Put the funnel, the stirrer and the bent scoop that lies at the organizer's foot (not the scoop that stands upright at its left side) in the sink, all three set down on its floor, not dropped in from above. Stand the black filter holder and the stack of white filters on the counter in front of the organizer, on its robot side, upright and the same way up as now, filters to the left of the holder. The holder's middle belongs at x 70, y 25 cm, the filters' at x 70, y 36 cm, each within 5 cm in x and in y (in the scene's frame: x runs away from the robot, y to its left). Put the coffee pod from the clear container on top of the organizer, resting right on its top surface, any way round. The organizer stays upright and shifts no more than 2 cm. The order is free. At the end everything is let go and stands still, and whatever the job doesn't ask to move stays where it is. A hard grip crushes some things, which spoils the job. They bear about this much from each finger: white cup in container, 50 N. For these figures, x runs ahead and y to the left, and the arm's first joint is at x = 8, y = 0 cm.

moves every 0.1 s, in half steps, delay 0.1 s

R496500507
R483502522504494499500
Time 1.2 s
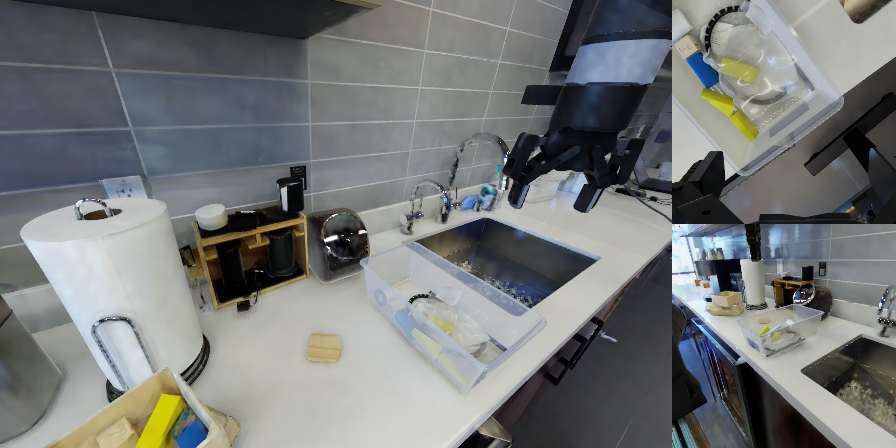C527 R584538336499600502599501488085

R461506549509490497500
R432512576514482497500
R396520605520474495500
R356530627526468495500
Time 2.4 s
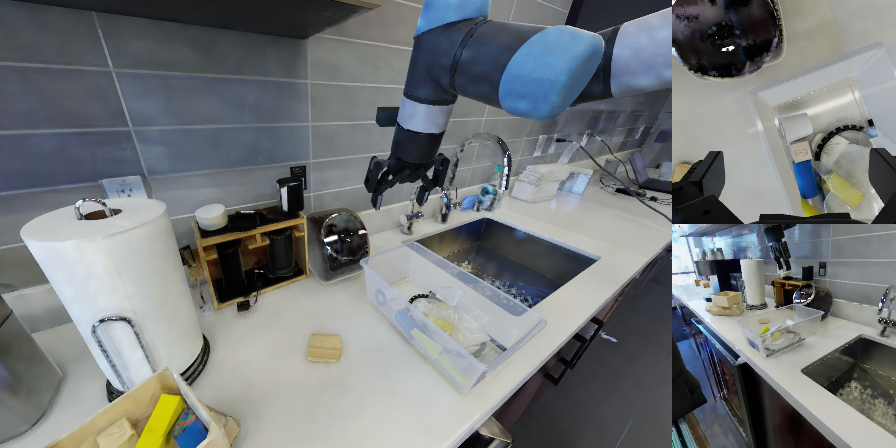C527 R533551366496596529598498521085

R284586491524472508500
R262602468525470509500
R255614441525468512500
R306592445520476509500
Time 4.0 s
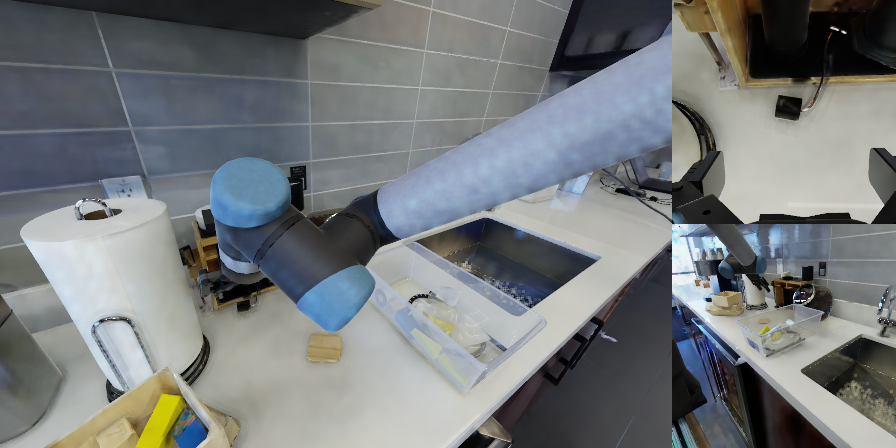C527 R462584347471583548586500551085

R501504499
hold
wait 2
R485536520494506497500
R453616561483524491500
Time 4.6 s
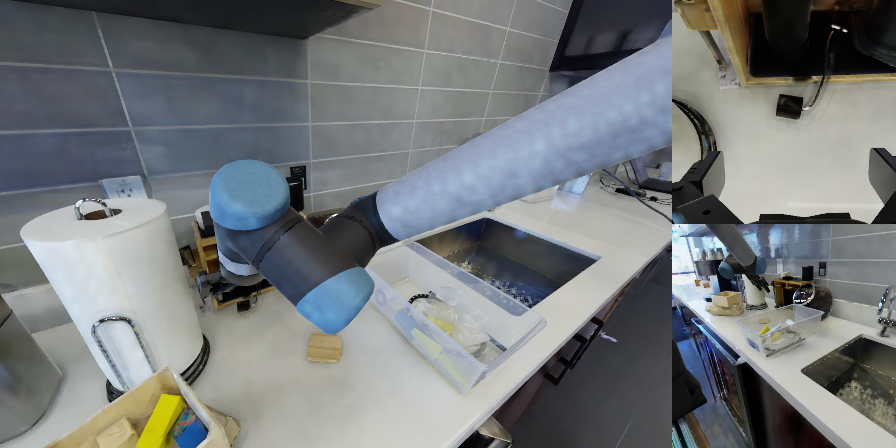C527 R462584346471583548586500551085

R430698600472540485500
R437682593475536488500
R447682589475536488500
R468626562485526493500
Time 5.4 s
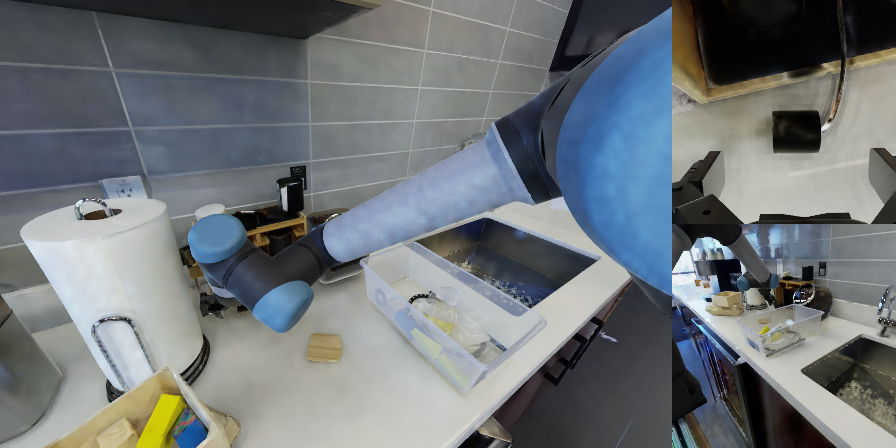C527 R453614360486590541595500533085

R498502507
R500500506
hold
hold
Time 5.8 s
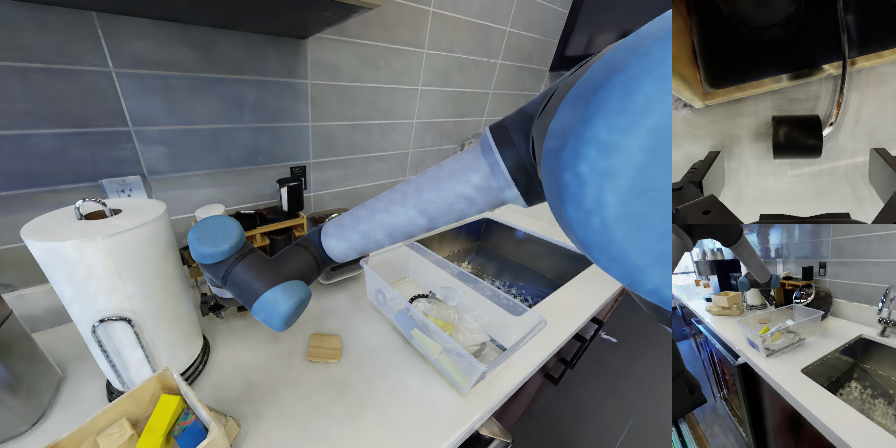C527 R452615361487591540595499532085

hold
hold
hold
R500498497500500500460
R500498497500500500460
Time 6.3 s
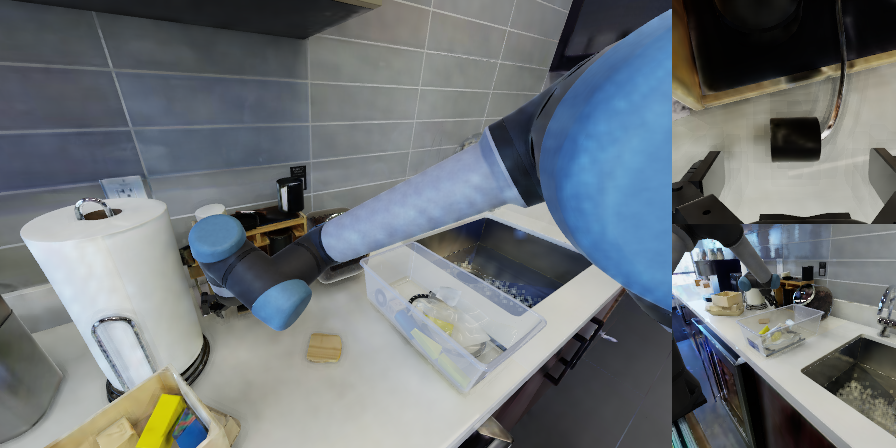C527 R453615361487591540595500531085

R500498497500500500460
hold
R500498497500500500460
R500498497500500500460
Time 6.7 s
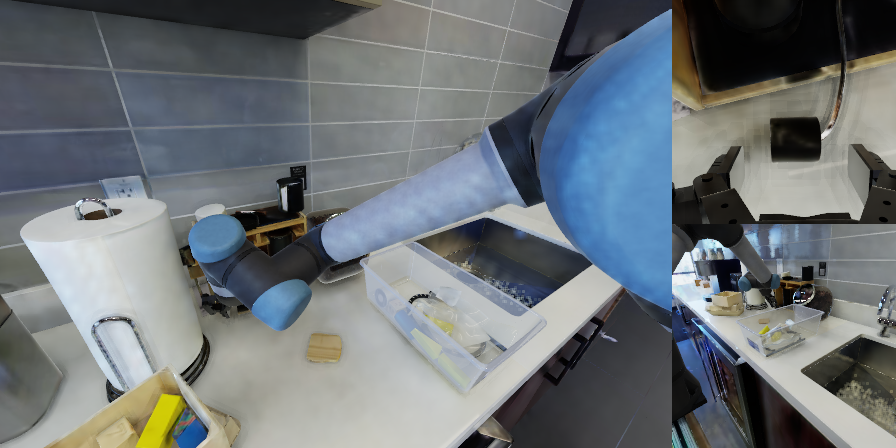C527 R453615361487591540595500531055

R500498497500500500460
R499498499500500500460
R500500500500500500461
R500500500500500500472
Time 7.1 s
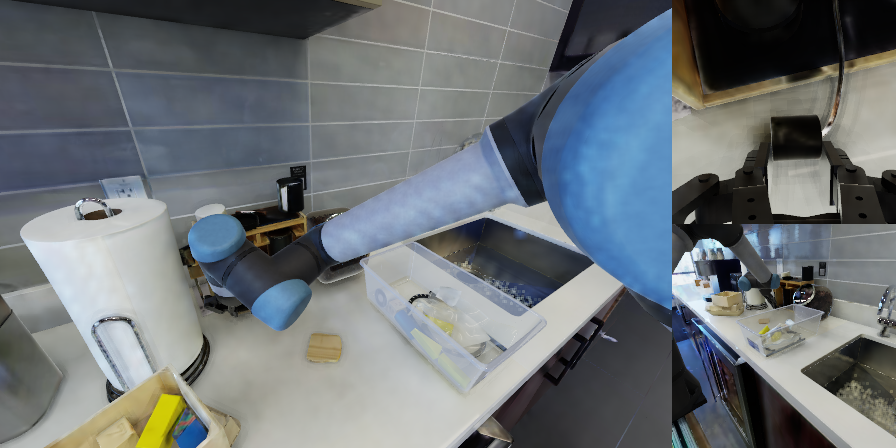C527 R452615361487591540595500531028

R500500500500500500472
R500500500500500500472
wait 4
R502486493
R505472485
R511454459
R515440435
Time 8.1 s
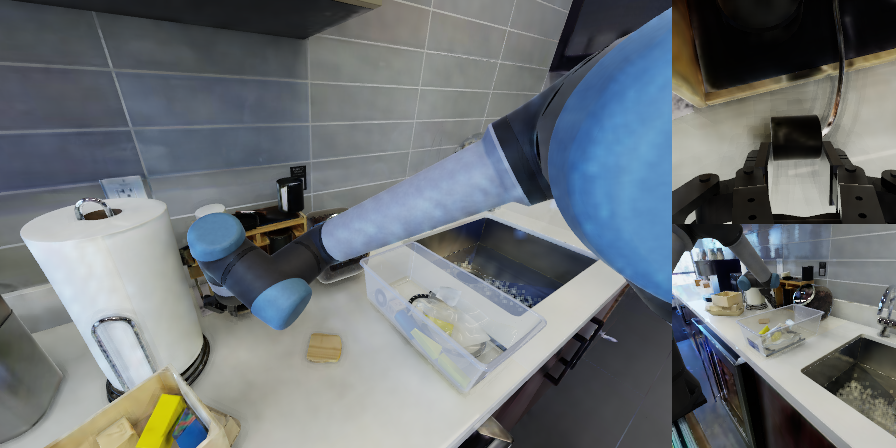C527 R453613360487591540595500531028

R522432416
R525426404
R528422399
R530420396
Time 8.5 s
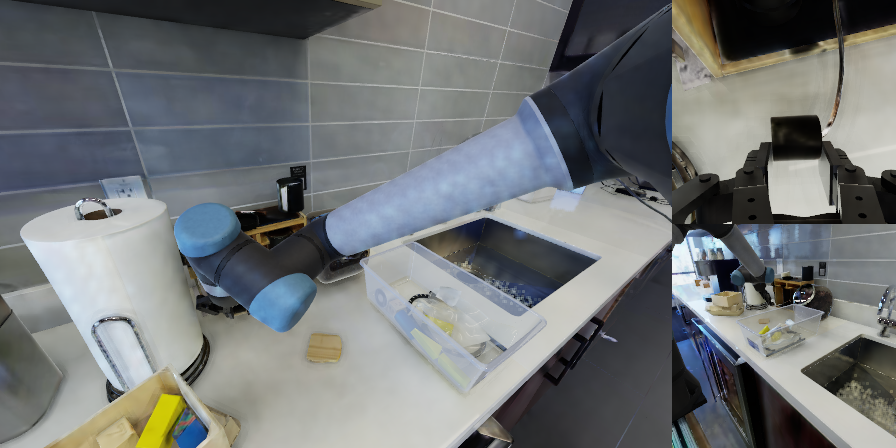C527 R455606351487591540595500531028

R553412411500496500490
R575406425497490500490
R604400453496486498490
R625398474494482497490
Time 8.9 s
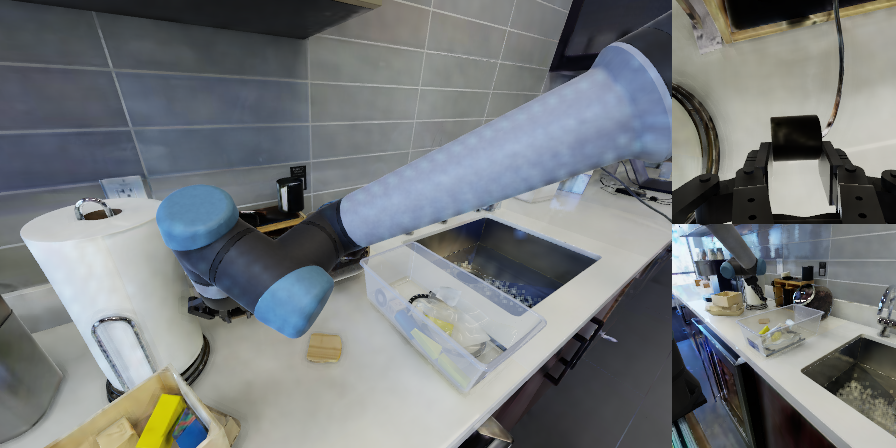C527 R460595340487591540594500533028

R639398492494480497490
R648398504494478497490
R651398510494478497490
R617422509494482497490
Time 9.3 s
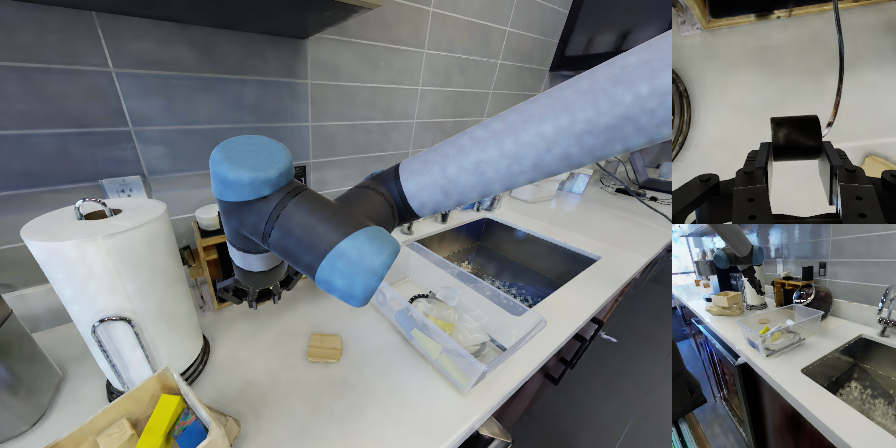C527 R474584338485592537592500539028

R617422509494482497490
R620420510494482497490
R633412511494482497490
R643406513494480497490
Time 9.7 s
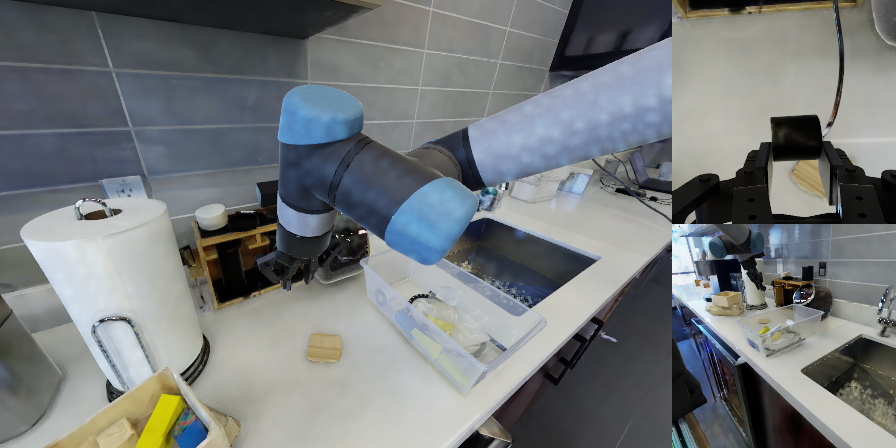C527 R489574339483593533588499547028

R648402513494478497490
R651400513494478497490
R617424509494484497490
R617424509494484497490
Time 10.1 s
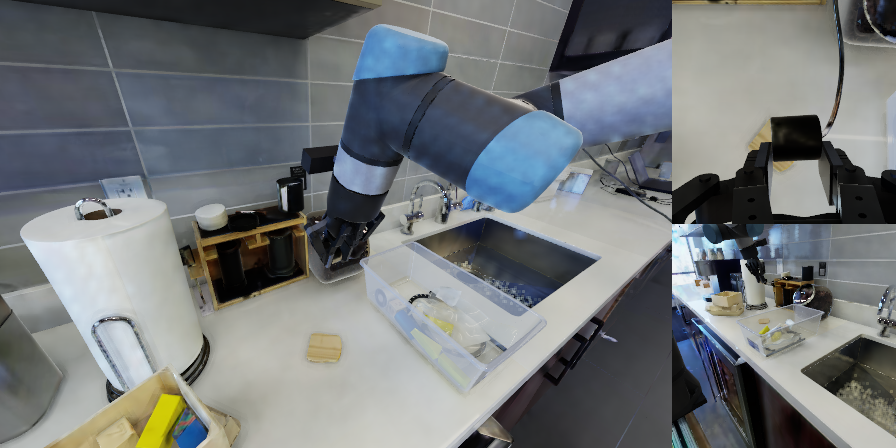C527 R508561340481594529584499555028

R620422510494482497490
R633414511494480497490
R606430509496484498490
R575452506496490498490
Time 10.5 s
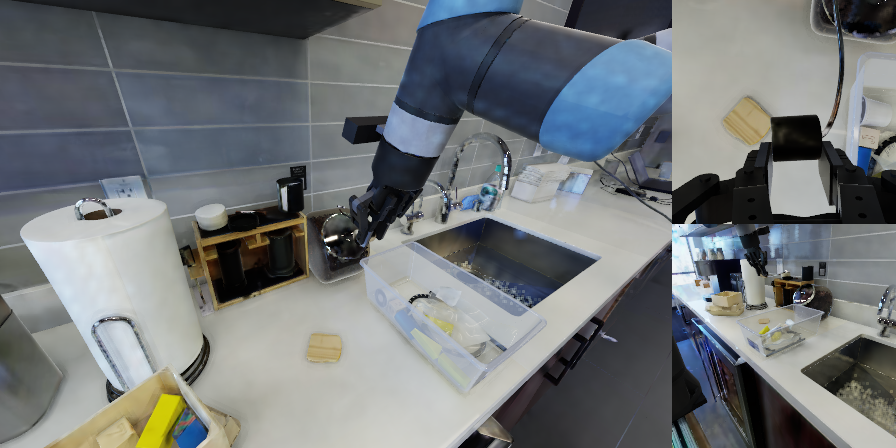C527 R522551342481595526579500561028

R542472504499494499490
R523488503
R511496503
R506498503
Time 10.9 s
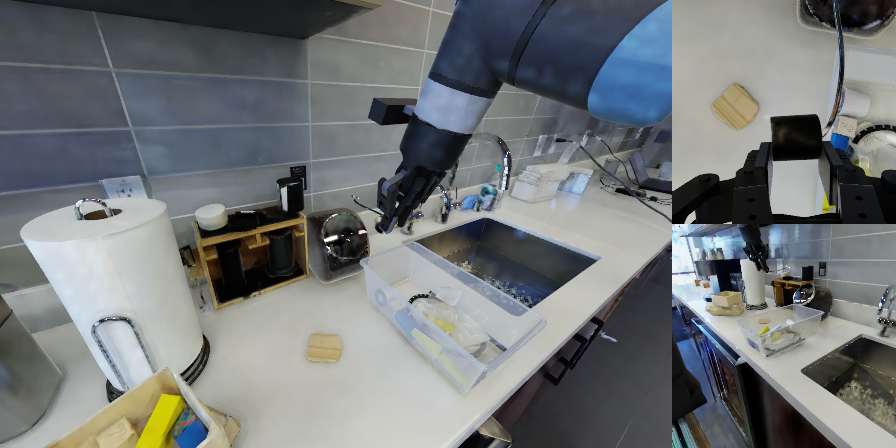C527 R529547342480595524577500564028

hold
hold
hold
hold
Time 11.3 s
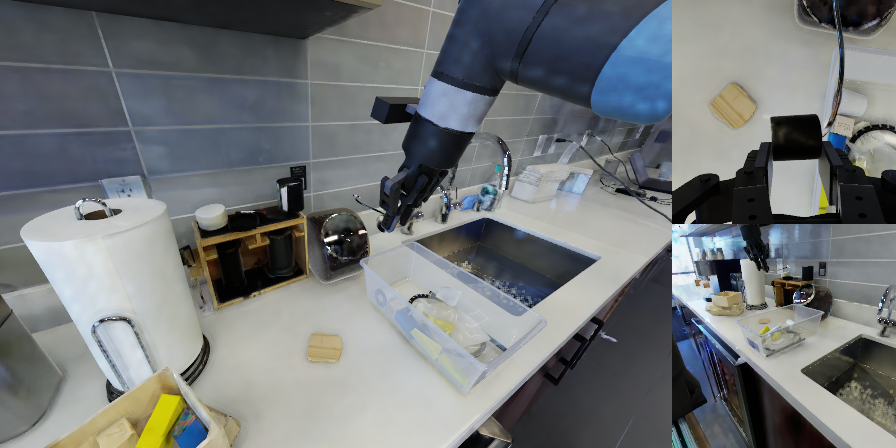C527 R530546342480595524577500564028

R504504507
R519512529499502499490
R545522562497504497490
R581536599499506496490
R623552637497510494490
R665564666496512493490
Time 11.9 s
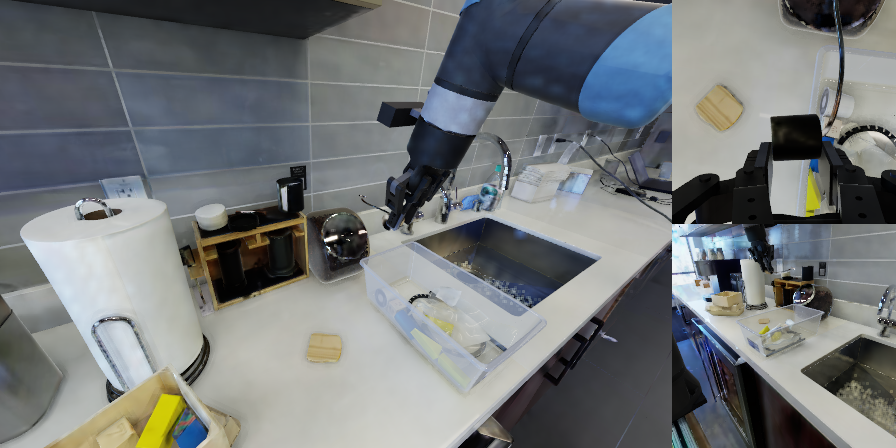C527 R535548348482595524578499563028

R640554634496510496490
R673562642494512494490
R706570646494512494490
R672558615496510496490
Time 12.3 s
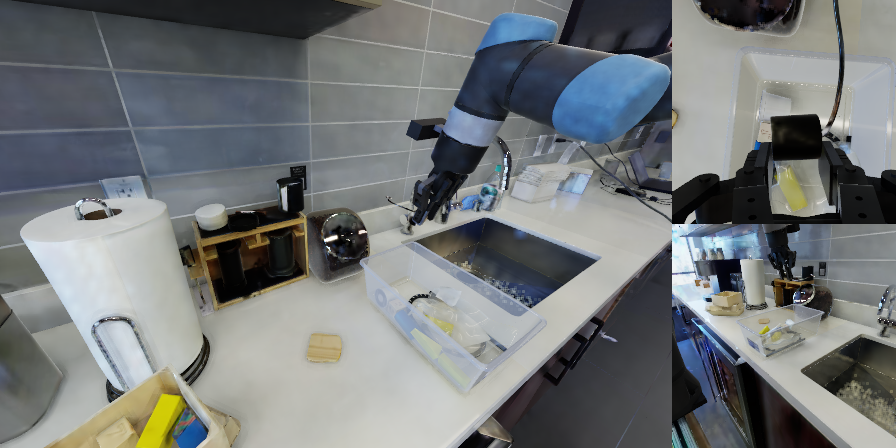C527 R553555366485596523581498559028

R713566620496512496490
R747574613494514497490
R703560588496512498490
R739568581496514498490
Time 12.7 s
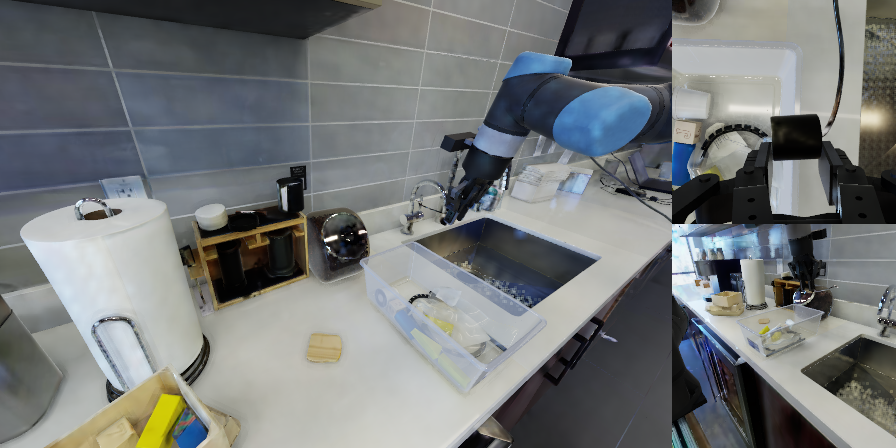C527 R578563381488597522583498555028

R762572565497514500490
R713558545497512500490
R737562533499512501490
R744564515499514501490
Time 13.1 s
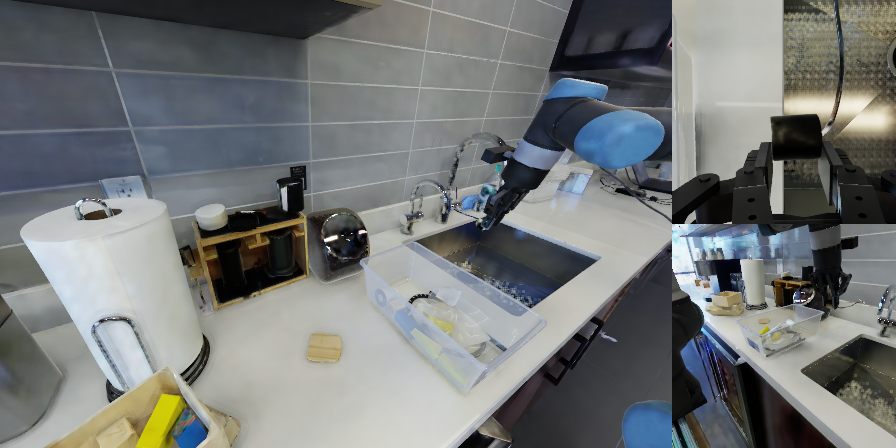C527 R606570390490597521586498550028

R695550507499510501490
R702552494500510503490
R697550483500510503490
R691550474500510503490
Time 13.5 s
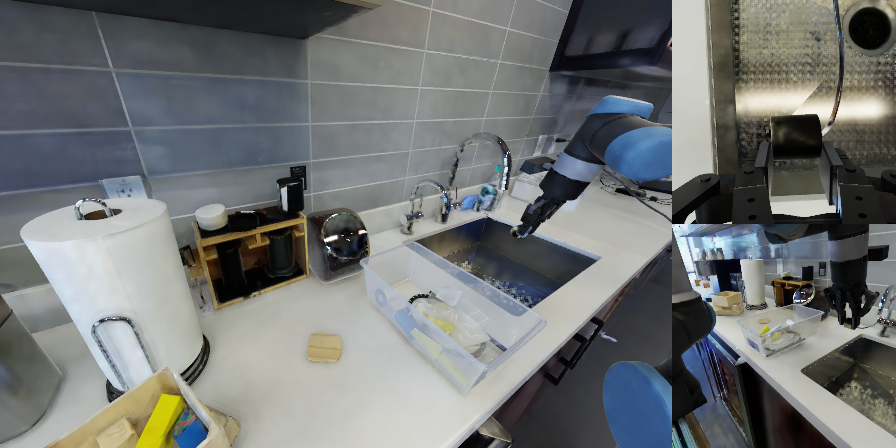C527 R629576391490597521588499547028

R670544470501510501490
R629536473501508501490
R585524479
R550516488
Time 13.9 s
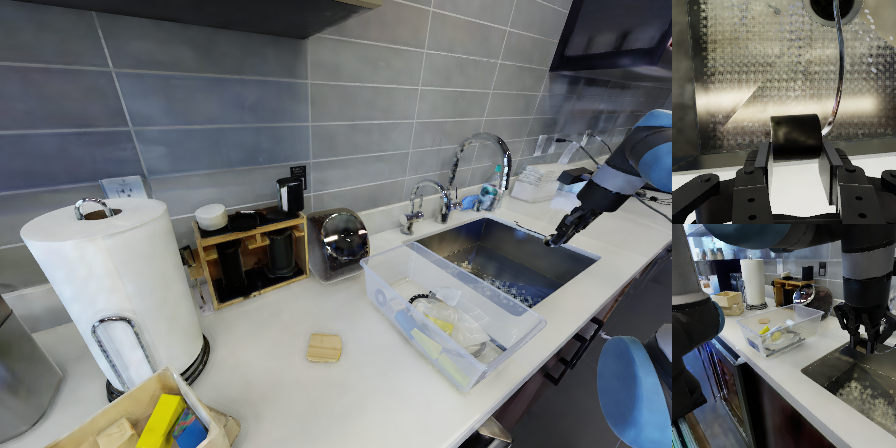C527 R652582388490597522590500543028

R526508495
R511506497
R506504500
hold
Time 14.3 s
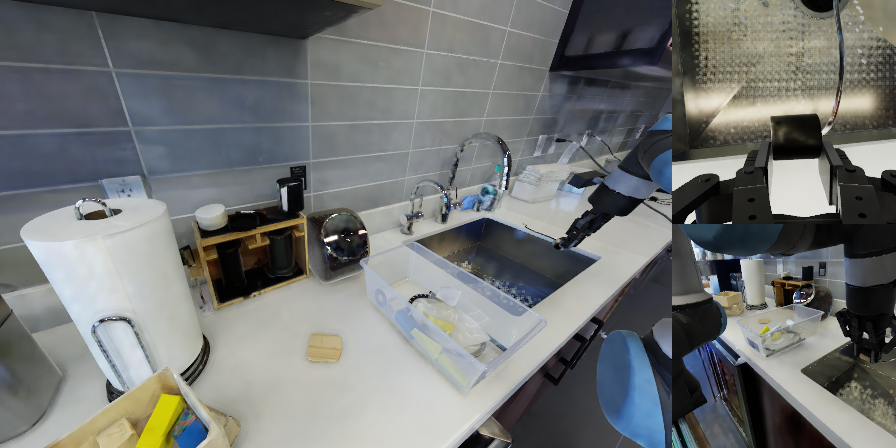C527 R657583387490597522591500542028

hold
R504508507
R516522526499494499490
R533548554499490499490
R553582585497482497490
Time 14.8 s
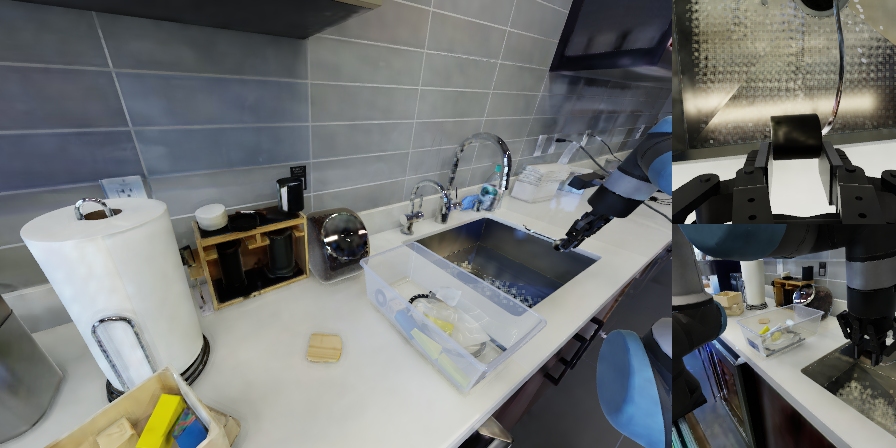C527 R658585388490597522591500542028

R571620615497476497490
R582664635496470496490
R586704645496466496490
R566668614497472497490
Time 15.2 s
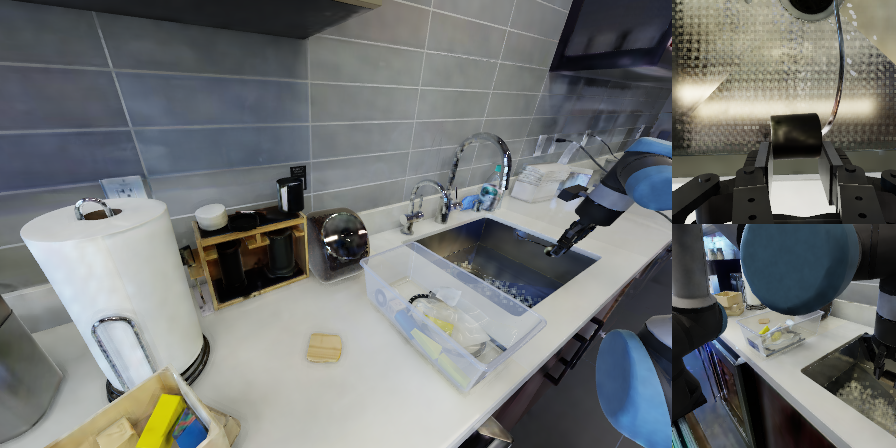C527 R665598399488597519587500550028

R561694610497472497490
R553712599497472497490
R548736593497470497490
R534690570497476497490
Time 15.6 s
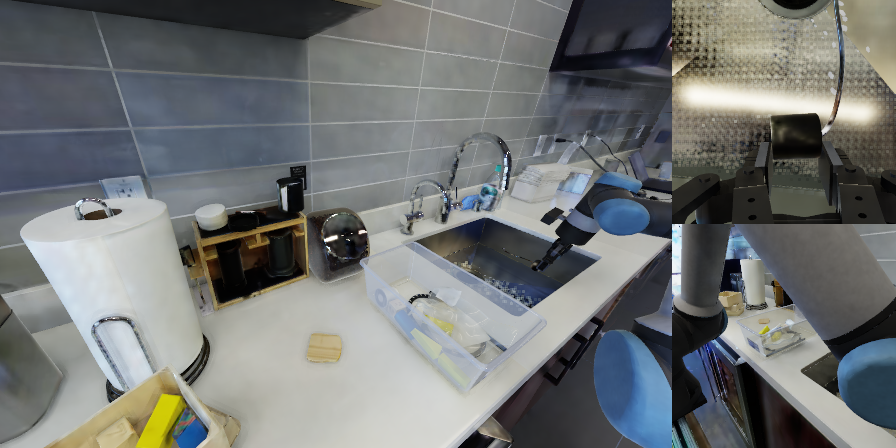C527 R673622413487598516580501560028

R527686557497478497490
R517664544500480497490
R512634533500484497490
R508594523500488497490
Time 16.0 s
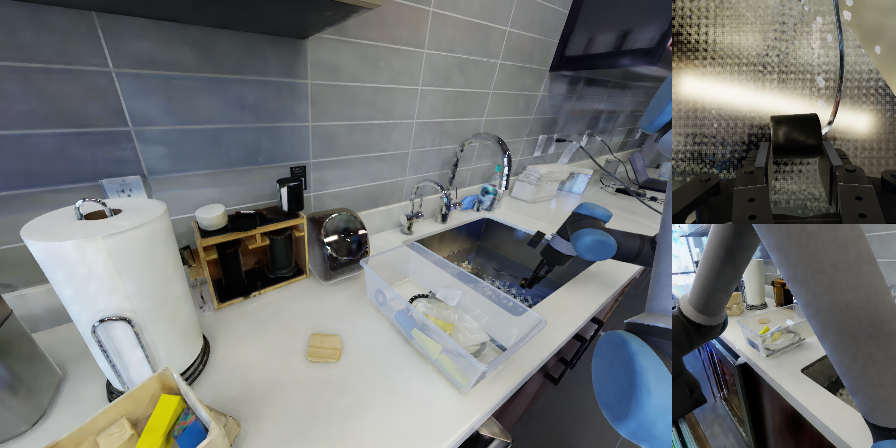C527 R677645420486598514574501567028

R504556516500492497490
R503528511
R500512508
R501504507
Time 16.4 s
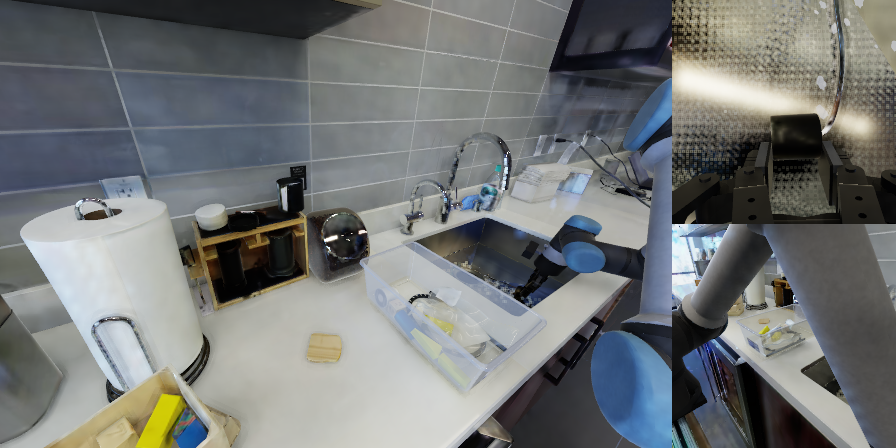C527 R678654422486598513571500570028

R500500506
R500498506
R500496503
hold
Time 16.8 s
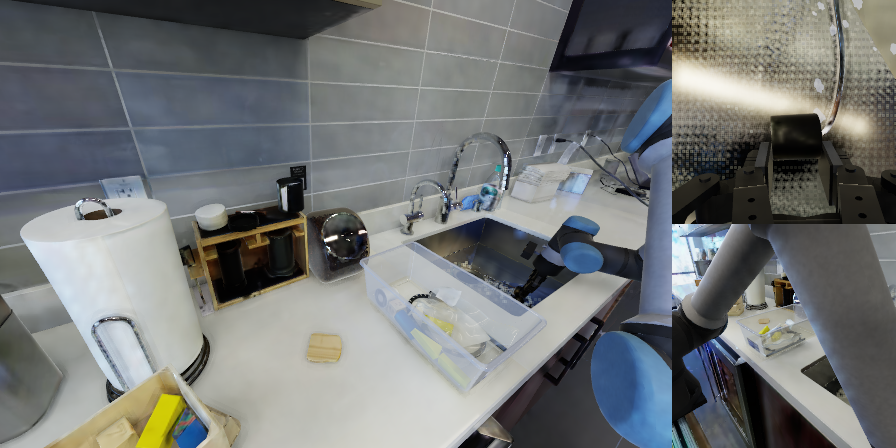C527 R678655422487598514571500571028

hold
hold
hold
R500498497499502501522
R501498499500502500522
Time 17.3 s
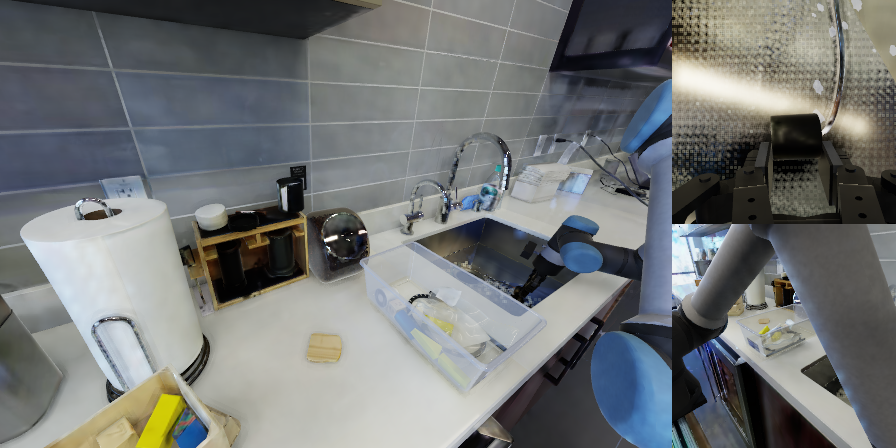C527 R678655423487598513571500571028

R501498499500502500522
R500498500500500500522
R500498500500500500521
R500500500500500500506
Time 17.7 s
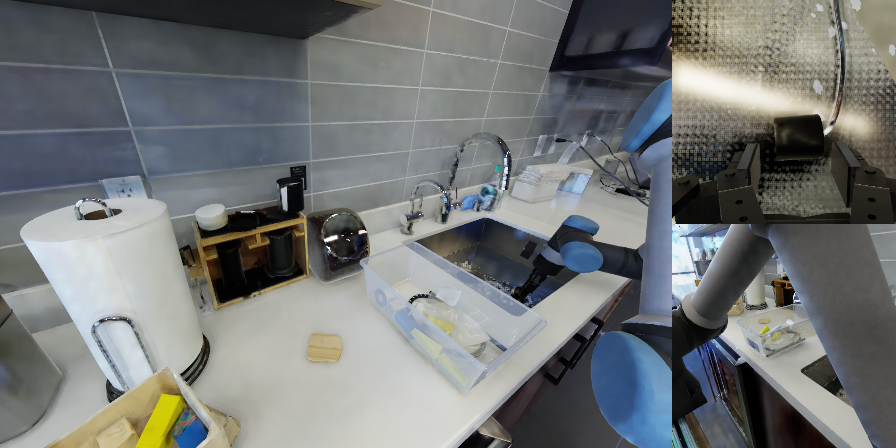C527 R678654423487598513571500570047

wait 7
R506464492
R512428486
R509388478501500501507
R505358470503500503507
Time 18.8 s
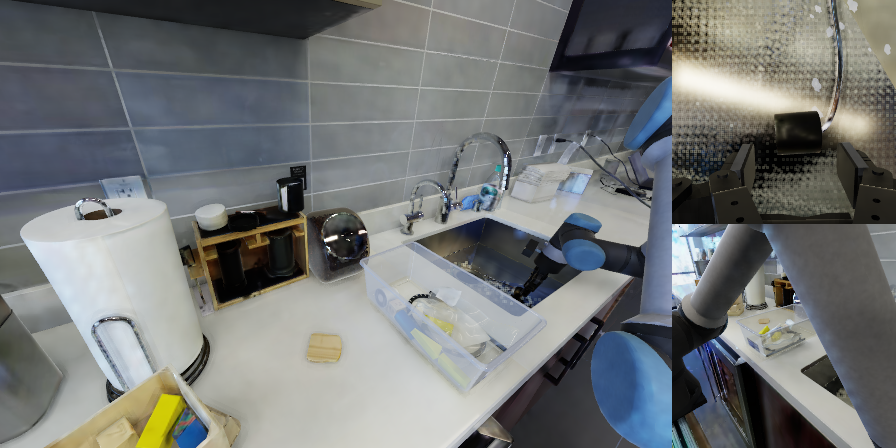C527 R678651422487598513571500570050

R495340463503500503517
R485330459504500504517
R477324456504500504522
R478364466504500504520
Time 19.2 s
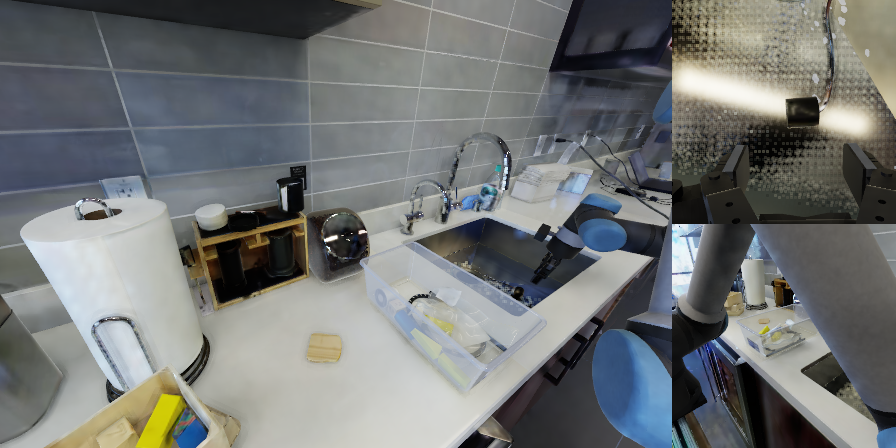C527 R678633418486598514571500570059

R474364464504500504514
R460364464504500504519
R447356459504500504513
R422354456506506506509
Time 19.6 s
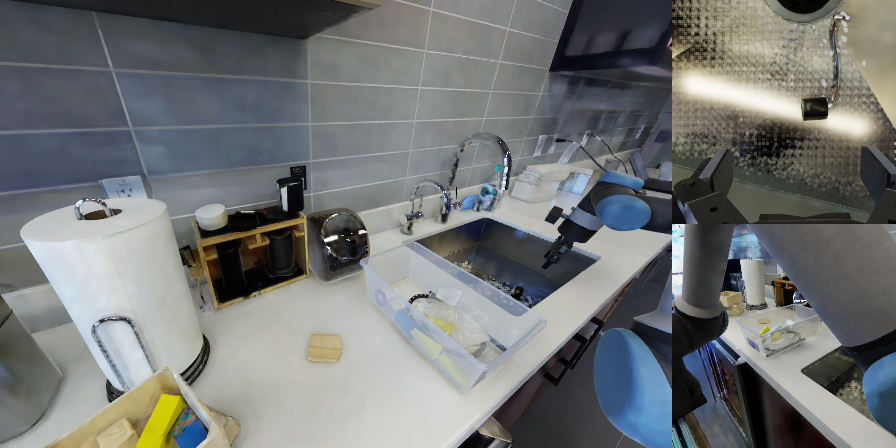C527 R675616414484597516571500570076

R403356454507510507509
R417392466506510506500
R403402465507514504500
R390408467508514506500
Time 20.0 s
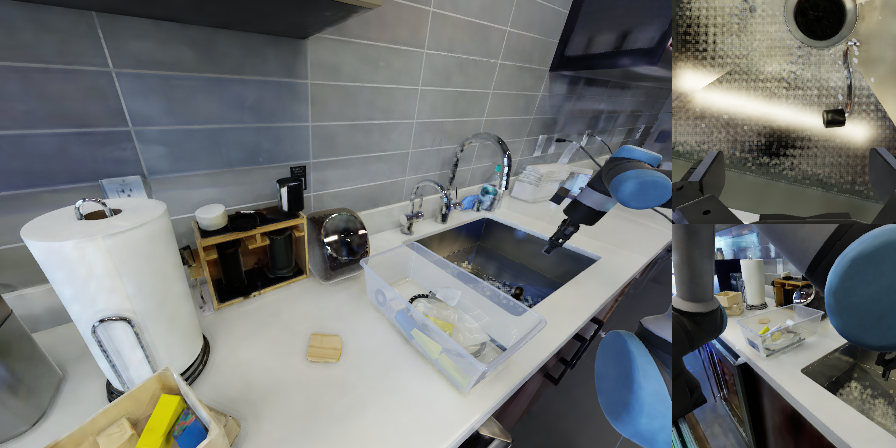C527 R666599409483597519574500568085

R373404463508516506500
R359400460510518507500
R387422469506514506500
R383420468506514506500
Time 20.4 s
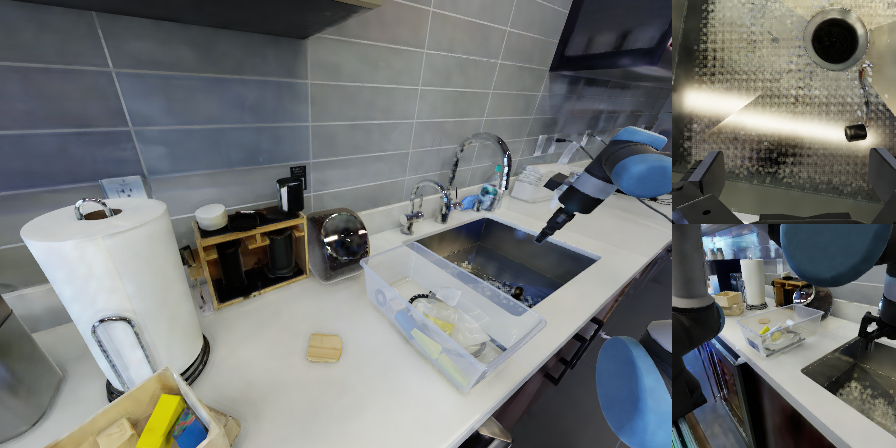C527 R652588405482596524578499563085

R380418468506516506500
R368410463508516506500
R358404462508518506500
R352400459510518507500
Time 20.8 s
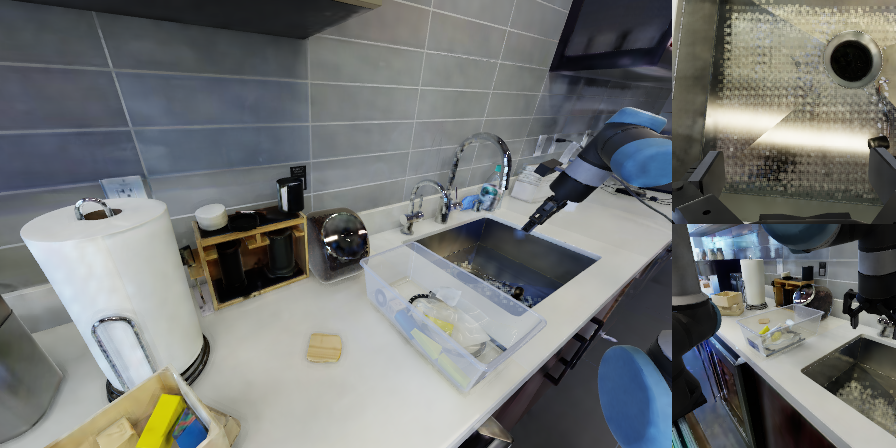C527 R639578402482594527582499557085

R385422467507514504500
R383422465506514506500
R380420465506516506500
R369412462507518507500
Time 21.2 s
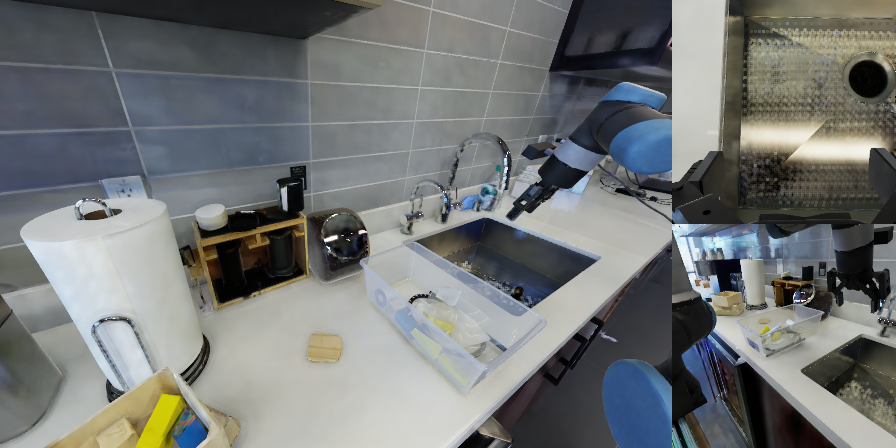C527 R623567398482593532586499551085

R359404460508518506500
R352398459510520507500
R386420468507514504500
R421442479506510503500
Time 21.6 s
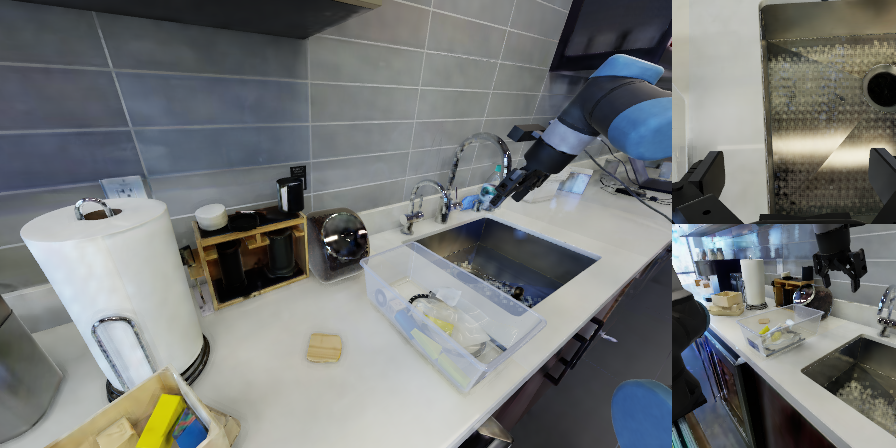C527 R607557393482592536589500545085

R455464488504506502500
R477480494
R489488497
R494492500
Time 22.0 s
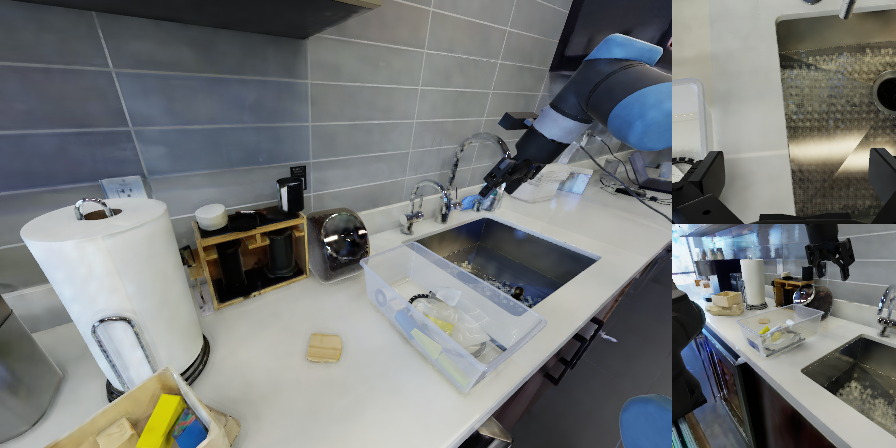C527 R600552391482591538591500542085

R496494501
R499496501
hold
hold
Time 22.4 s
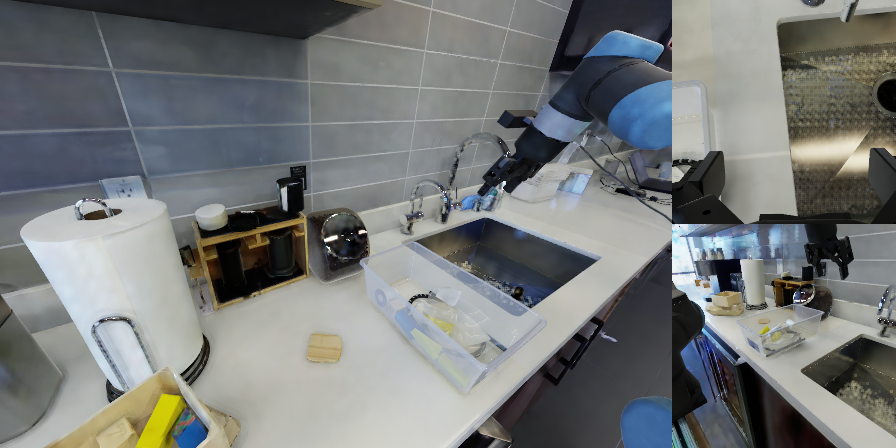C527 R599551391483591539591500541085

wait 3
R491498508
R461488526503496500500
R414476552506492500500
R350466580510486499500
R279458599514482500500
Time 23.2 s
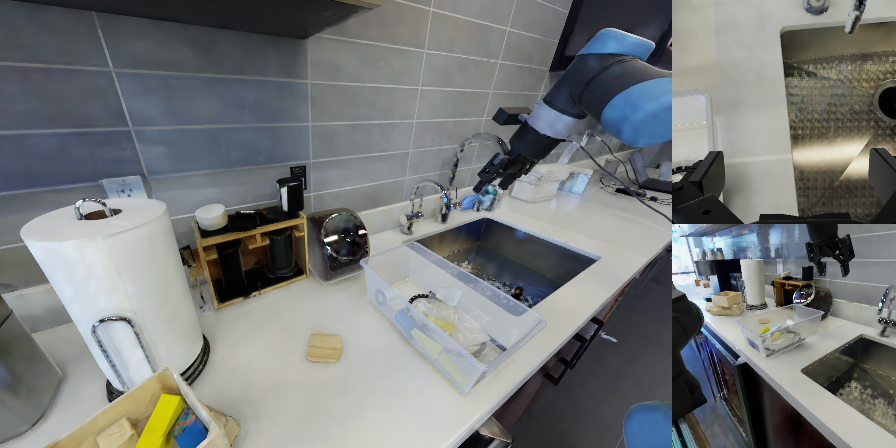C527 R597550393482590539591499542085

R307466582513484502500
R251466578515482505500
R197470566517480509500
R246478547513484507500
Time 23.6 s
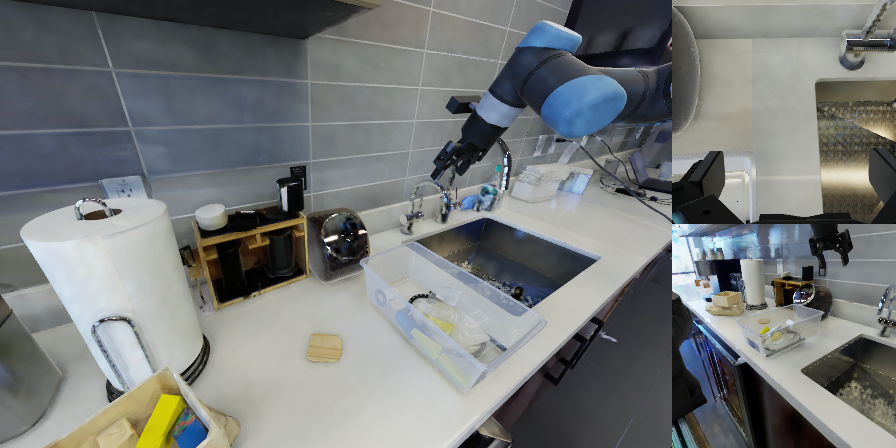C527 R571544404479587544587497549085

R191482530515480510500
R266490514511486509500
R217496491514484512500
R284500486508488509500
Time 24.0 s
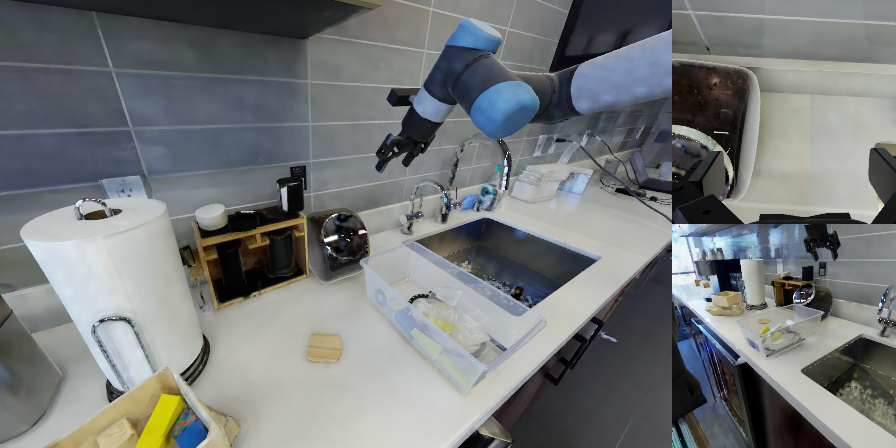C527 R538541409472584547583497555085

R242504465511486512500
R224508443511484514500
R278508447508488511500
R286512439507488513500
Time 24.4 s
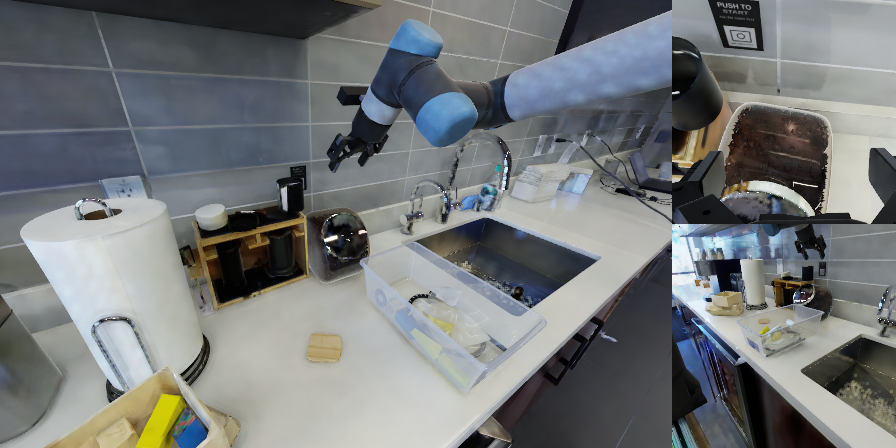C527 R508541406466580549580498560085

R334512446504490510500
R383510459501494507500
R427510473501496504500
R461508485
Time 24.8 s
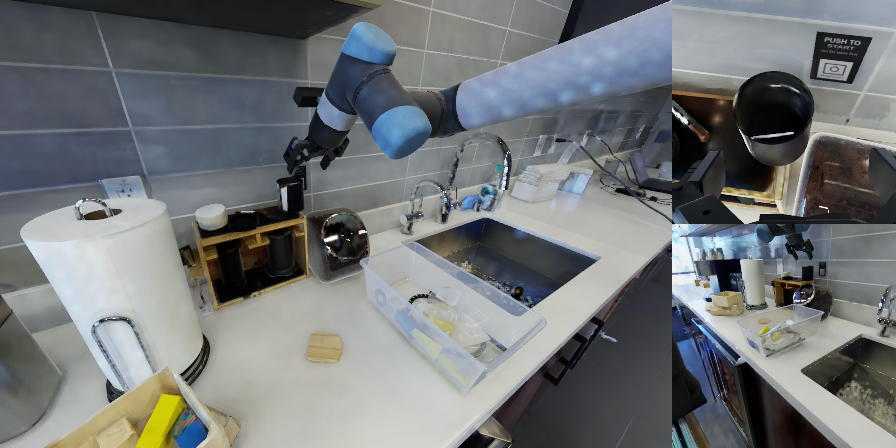C527 R487541400460577550577500563085

R480508491
R490508496
R494508497
R496506498
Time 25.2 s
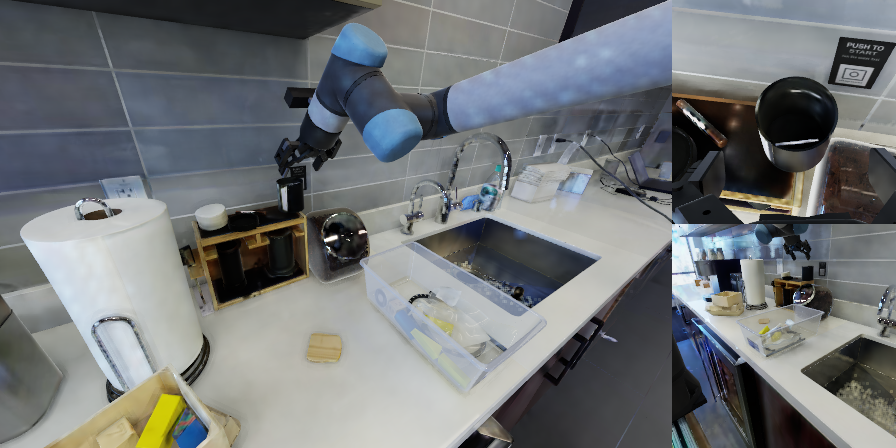C527 R484542399459576550577500564085

R499504499
hold
hold
hold
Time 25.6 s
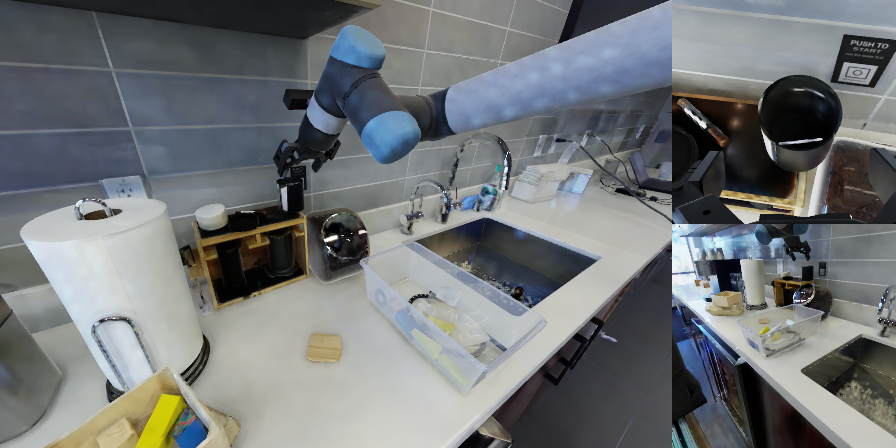C527 R483542399459576550577500564085

hold
R484532527
R452594571
R437628593
R446614582
R463582560
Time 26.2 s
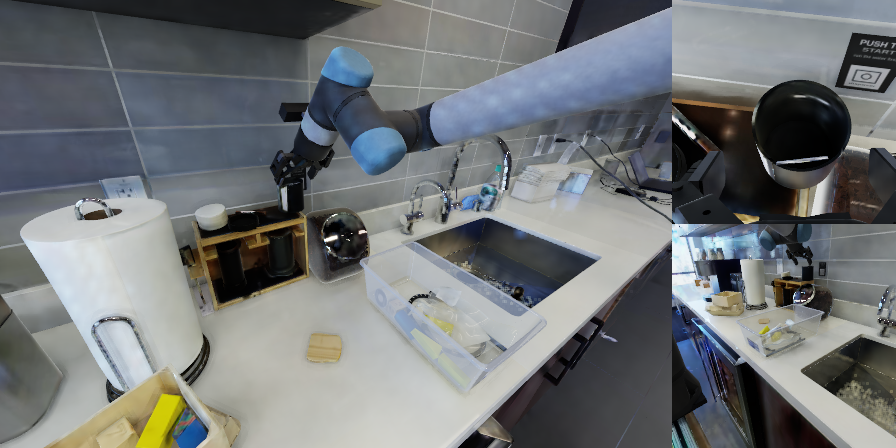C527 R479550404459577550577500564085

R479548536
R491524520
R497510511
R498504507
